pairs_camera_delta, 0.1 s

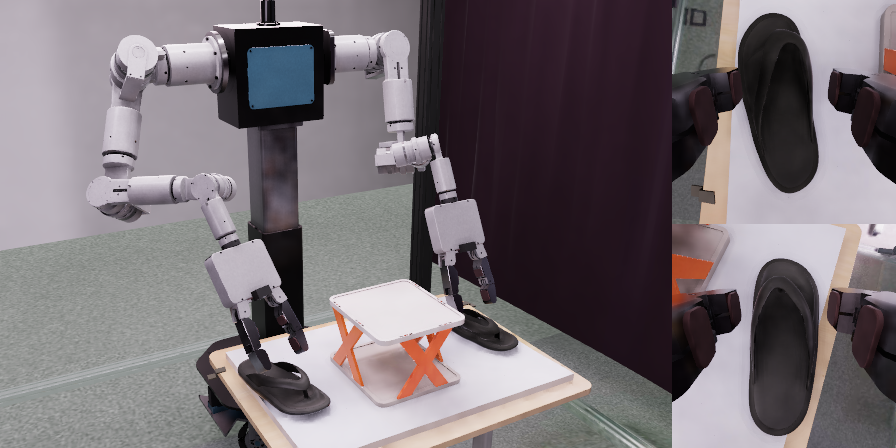R -123 310 1631, 43 89 -12, -71 25 -66, 101. L 372 218 1902, 23 97 -6, -86 17 -48, 102. Base. Head 0 48. Camera 949, 0 -94 -34

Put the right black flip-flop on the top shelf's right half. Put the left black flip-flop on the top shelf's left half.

R: position x=+7 y=-2 z=-3 rotation rx=-0.5 ry=+0.1 rz=-1.5 | L: position x=+0 y=+2 z=-4 rotation rx=-0.6 ry=+0.2 rz=+0.1 | base forward=+0 left=+0 turn_left=+0.0 | head pan=+0.0 tilt=-0.1
